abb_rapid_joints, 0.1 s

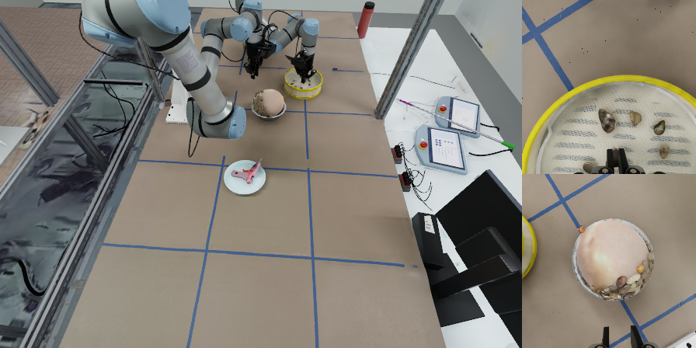R joints 22 -37 107 -119 105 105, 322 8 211, 0 0 -100, -51 -86 0, 27. L joints -44 -134 -76 -98 -119 66, 585 188 63, 0 0 -100, -84 55 0, 10. Camera 422 -1139 995, -3 58 -82, 100 6 0
T_ROB_R: MoveAbsJ [22.1,-36.8,107.1,-118.9,104.7,104.8], vmax, fine, tool0;
T_ROB_R: g_MoveTo 27.0;
T_ROB_L: MoveAbsJ [-43.9,-133.8,-75.5,-98.3,-119.3,66.2], vmax, fine, tool0;
T_ROB_L: g_MoveTo 9.5;

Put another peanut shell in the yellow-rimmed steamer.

T_ROB_R: g_MoveTo 27.6;
T_ROB_L: MoveAbsJ [-43.6,-134.1,-75.3,-98.5,-119.1,68.0], vmax, fine, tool0;
T_ROB_L: g_MoveTo 0.3;
